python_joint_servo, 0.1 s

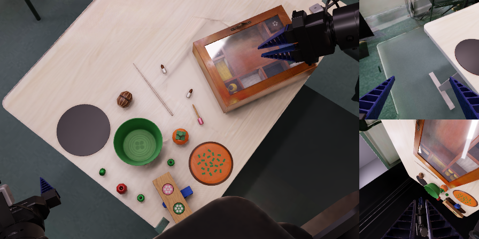R joints -16 -61 -7 -54 -119 85 -61, 386 -401 184, 48 69 -54, -70 -7 -71, 20. L joints 4 9 0 -119 13 54 97, 431 231 86, 79 -10 -60, -15 -99 -3, 103. Camera 136 -16 1105, 23 -14 -96, -54 -84 0
right.servo_j([-0.285, -1.066, -0.130, -0.944, -2.069, 1.490, -1.061])
right.gripper.move(0.020)
left.servo_j([0.077, 0.154, 0.008, -2.073, 0.222, 0.938, 1.691])
left.gripper.move(0.103)

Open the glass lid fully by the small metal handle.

right.servo_j([-0.505, -1.115, 0.081, -0.905, -1.871, 1.432, -0.800])
